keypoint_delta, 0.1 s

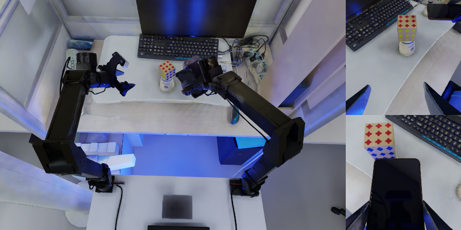R 89 720 528, -37 74 56, 83 0 55, 72. L -177 692 517, 59 63 50, 65 -1 -76, 77. Camera 930, 1 89 46, 100 -1 0

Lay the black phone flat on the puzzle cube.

R496470522509498506476497492 L500500500503499496497500503
